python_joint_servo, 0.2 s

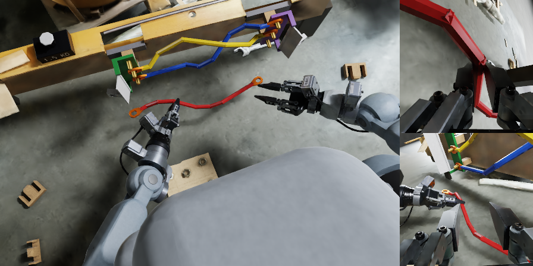R joints -104 32 26 97 49 23 -42, 302 -225 283, 57 79 -24, 76 -61 -20, 34. L joints 72 -63 13 -89 -78 -7 -2, 395 -10 136, 72 -53 -44, 3 -61 79, 13. Camera 101 23 1206, 16 -6 -98, -35 -94 0
right.servo_j([-1.810, 0.564, 0.457, 1.688, 0.858, 0.407, -0.741])
right.gripper.move(0.034)
left.servo_j([1.257, -1.094, 0.235, -1.556, -1.355, -0.115, -0.037])
left.gripper.move(0.013)

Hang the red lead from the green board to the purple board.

right.servo_j([-1.729, 0.531, 0.413, 1.762, 0.710, 0.342, -0.681])
left.servo_j([1.307, -1.067, 0.254, -1.603, -1.209, -0.185, 0.019])
left.gripper.move(0.000)
